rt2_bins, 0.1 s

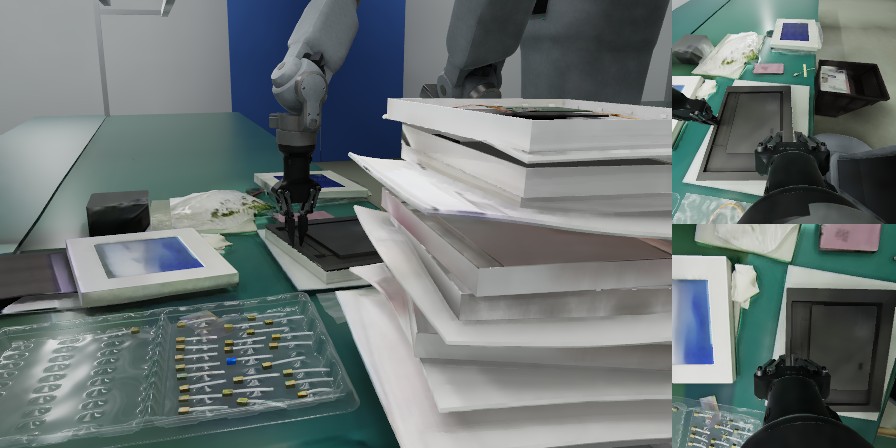R 527 -83 47, 2 -1 -100, -98 -19 -2, 15. L 295 -78 96, 11 -52 -85, -98 -17 -2, 28. Camera 768 1009 396, -27 -92 -27, -96 28 0

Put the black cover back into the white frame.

0 128 128 128 128 128 128 255 128 128 128 128 128 128 184
